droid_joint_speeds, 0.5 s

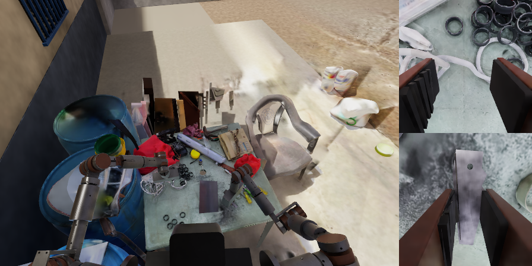R joints -61 82 70 -88 19 112 -13, 439 -201 49, 0 0 -100, 73 -68 0, 18. L joints -15 80 51 -74 84 -44 92, 569 185 116, 37 7 -93, 19 -98 0, 39. Camera -114 -10 1256, 68 -1 -73, -3 -100 -2

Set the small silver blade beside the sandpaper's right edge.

[0.04, 0.19, 0.23, 0.18, -0.27, -0.01, 0.64, 0.80, -0.11, 0.35, 0.02, -0.54, 0.39, 0.04, -0.78, 0.47]
